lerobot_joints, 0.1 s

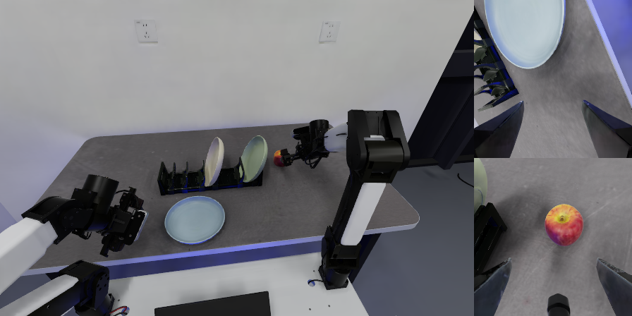R joints -8 91 53 -6 -19 -16, 422 -315 108, 70 21 -68, 26 -96 -3, 88. L joints -24 29 27 -49 0 96, 171 222 111, 54 -26 -80, -69 42 -60, 60. Camera -283 5 627, 81 -11 -58, -14 -99 0
{"right_j1.pos": -8.5, "right_j2.pos": 90.7, "right_j3.pos": 53.0, "right_j4.pos": -6.4, "right_j5.pos": -19.3, "right_j6.pos": -16.2, "right_grip.pos": 100, "left_j1.pos": -23.7, "left_j2.pos": 29.5, "left_j3.pos": 27.0, "left_j4.pos": -49.2, "left_j5.pos": 0.3, "left_j6.pos": 96.3, "left_grip.pos": 69}

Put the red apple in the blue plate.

{"right_j1.pos": -8.2, "right_j2.pos": 96.3, "right_j3.pos": 60.2, "right_j4.pos": -12.4, "right_j5.pos": -18.6, "right_j6.pos": -18.8, "right_grip.pos": 100, "left_j1.pos": -17.4, "left_j2.pos": 29.5, "left_j3.pos": 28.7, "left_j4.pos": -50.0, "left_j5.pos": 6.1, "left_j6.pos": 102.5, "left_grip.pos": 70}
